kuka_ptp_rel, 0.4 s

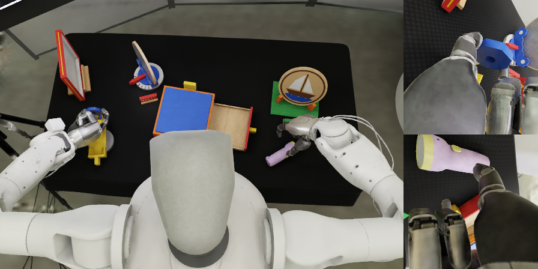R joints 77 -85 -12 108 -106 15 13, 335 -295 73, -23 14 -96, -94 -30 18, 60, tips -50 -62 201, -48 -135 202, -22 -79 98, -2 -81 91, 17 -86 81. L joints 44 -88 9 98 137 -24 -31, 428 384 112, 96 8 -27, 8 -100 0, 48, tips -47 69 197, -47 128 198, -24 80 97, -4 80 92, 15 86 82. Camera -12 -11 1218, 31 1 -95, 3 -100 0

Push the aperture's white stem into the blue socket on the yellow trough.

R: PTP_REL {A1 -0.29, A2 -1.30, A3 -0.30, A4 0.17, A5 -2.36, A6 -1.01, A7 0.09}
R: GRIP(59.0)
L: PTP_REL {A1 0.02, A2 -0.04, A3 0.02, A4 0.01, A5 0.04, A6 -0.06, A7 0.02}
L: GRIP(0.3)
